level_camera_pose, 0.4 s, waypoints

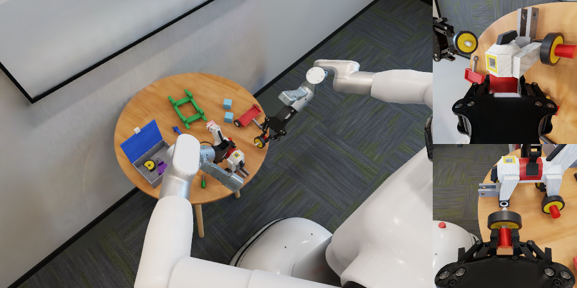R 175 855 525, -64 52 -56, -66 -1 75, 16. L 43 853 468, 50 72 48, -54 69 -48, 40. Camera 932, 0 86 50, 100 0 0
R544714381436552444434499575016 L511713367550572548446569452040

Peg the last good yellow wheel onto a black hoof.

R541720379436553444434499575000 L512709368548575545443566450000
